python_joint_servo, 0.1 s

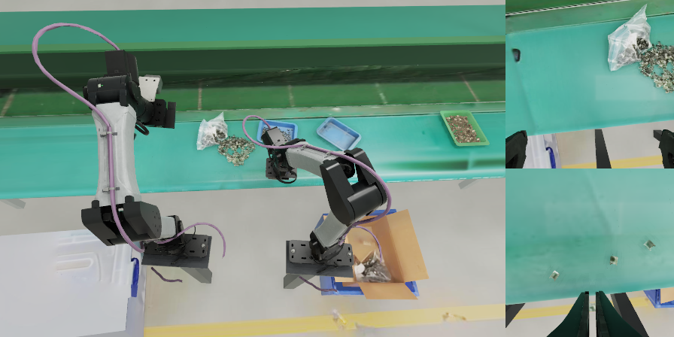R joints 31 92 48 -34 8 29, 269 -95 40, 25 -1 -97, 1 -100 2, 4. L joints 13 75 91 -78 5 11, 279 275 307, 48 1 -88, 0 -100 -2, 90. Camera -188 -9 894, 48 1 -87, 5 -100 2
right.servo_j([0.546, 1.608, 0.845, -0.593, 0.141, 0.512])
right.gripper.move(0.004)
left.servo_j([0.221, 1.307, 1.591, -1.363, 0.093, 0.199])
left.gripper.move(0.090)

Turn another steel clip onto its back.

right.servo_j([0.623, 1.467, 0.664, -0.295, 0.318, 0.568])
right.gripper.move(0.001)
